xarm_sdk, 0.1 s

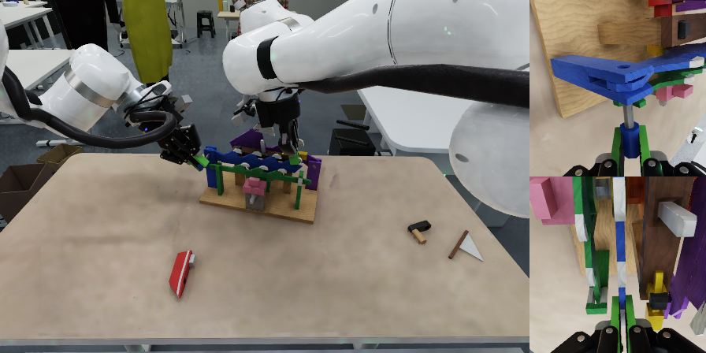R 535 -90 148, -6 -25 -96, 97 -25 0, 6. L 537 146 130, -17 -70 -70, -17 -68 72, 16. Camera -75 5 557, 79 -3 -61, -2 -100 2
right.set_servo_cartesian([535.4, -89.5, 148.0, -180.0, 15.2, 75.8])
right.set_gripper_position(62)
left.set_servo_cartesian([537.0, 145.7, 129.5, 134.2, -0.2, -13.8])
left.set_gripper_position(154)

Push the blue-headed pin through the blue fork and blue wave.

right.set_servo_cartesian([535.4, -89.5, 148.0, -180.0, 15.1, 75.8])
right.set_gripper_position(0)
left.set_servo_cartesian([542.7, 145.2, 129.6, 134.4, -0.2, -13.8])
left.set_gripper_position(0)
